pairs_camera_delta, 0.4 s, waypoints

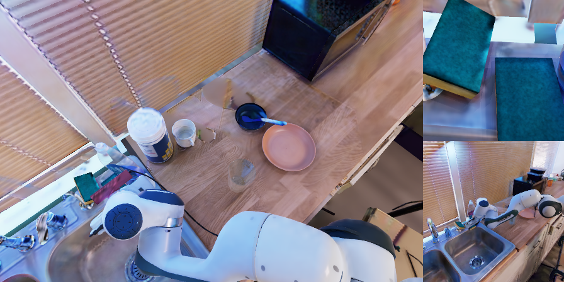R -289 183 754, -35 7 93, 71 -63 31, 79. Camera 1025, 0 -44 -90

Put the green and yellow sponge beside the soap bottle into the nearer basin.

position x=-7 y=-2 z=+10 rotation rx=+0.2 ry=-0.3 rz=-1.5
